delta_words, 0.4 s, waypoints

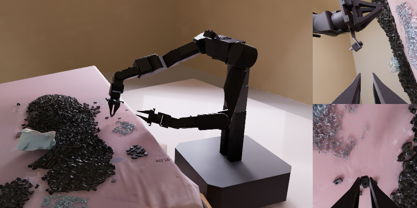R -268 745 1870, -20 97 -16, -93 -23 -27, 16. L -105 702 1765, -96 -25 10, -27 87 -42, 19. Camera 791, 0 34 94, 100 0 0

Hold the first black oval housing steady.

R right 15 up 30 near 15 tipnear 7 cw 25 tipright 5 close 16 L tipaway 0
